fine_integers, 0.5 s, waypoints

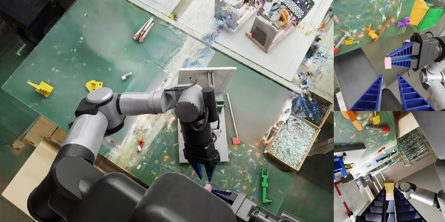R 184 -107 180, -4 92 -39, -88 15 45, 16. L 216 -64 232, -45 -58 -68, 17 -80 57, 31. Camera 118 25 1130, 24 15 -96, 53 -85 0
18351,-10695,18021,-11699,19141,13064,1584,21576,-6360,23152,24173,156,-6591,3112

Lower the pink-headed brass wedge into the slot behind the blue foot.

18362,-10700,18009,-11708,19138,13073,0,19583,-8841,19523,24188,47,-6636,3220
